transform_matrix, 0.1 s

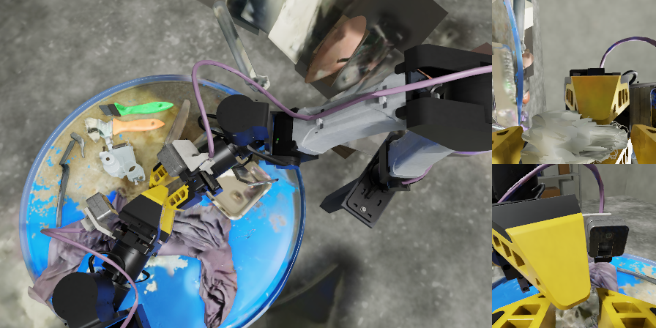R 309 11 178, 30 95 -12, 95 -31 -2, 25. L 303 10 168, 16 -99 -5, 2 -5 100, 75. Camera 164 10 742, 12 -22 -97, -79 -61 4
right matrix: 0.055 0.951 0.304 0.309 0.106 -0.308 0.945 0.011 0.993 -0.020 -0.118 0.178; gripper: 0.025
left matrix: 0.987 0.016 0.158 0.303 0.158 -0.050 -0.986 0.010 -0.008 0.999 -0.052 0.168; gripper: 0.075

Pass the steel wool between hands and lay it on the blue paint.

right gripper: 0.020
left matrix: 0.985 0.020 0.172 0.310 0.173 -0.042 -0.984 0.008 -0.012 0.999 -0.045 0.167; gripper: 0.066
